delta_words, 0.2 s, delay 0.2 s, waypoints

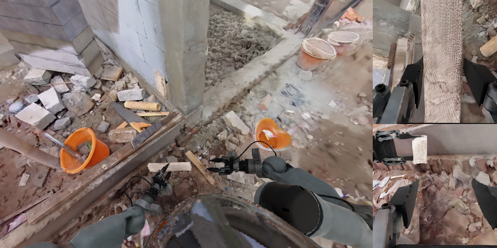R 119 876 302, -91 38 16, 32 42 85, 59. L -90 918 299, 42 30 86, 27 86 -43, 43. Camera 1235, 0 85 53, 100 0 0

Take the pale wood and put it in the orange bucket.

R left 27 up 7 near 14 ccw 1 tipleft 3 open 1 L right 10 down 8 away 5 tipaway 2 cw 1 tipleft 1 close 43
